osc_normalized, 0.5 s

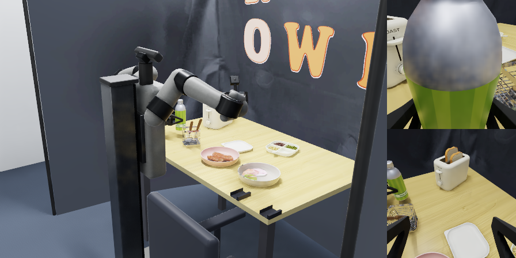R 491 -18 317, 49 83 -26, 86 -51 1, 89. L 451 380 113, 81 -57 -10, -58 -82 0, 61. Base. Camera -735 -1447 843, 54 77 -34, 82 -57 0

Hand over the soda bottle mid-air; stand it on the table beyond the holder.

[0.003, -0.002, -0.003, 0.000, 0.001, -0.004, -1.00, -0.011, 0.007, -0.107, 0.000, 0.000, 0.000, 0.52, 0.000, 0.000, 0.000]
